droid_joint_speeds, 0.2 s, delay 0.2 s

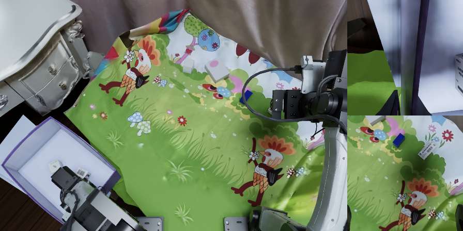R joints -14 76 98 -84 -7 -10, 269 -239 329, 49 0 -87, -2 -100 -1, 98. L joints 52 74 17 -26 0 -91, 99 321 -27, 7 10 -99, 60 79 12, 12. Camera -33 51 928, 42 0 -91, -1 -100 -1

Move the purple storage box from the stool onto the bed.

[0.00, 0.00, 0.00, 0.00, 0.00, 0.00, 0.00, -0.02, 0.02, 0.00, 0.01, 0.00, -0.02, 0.97]
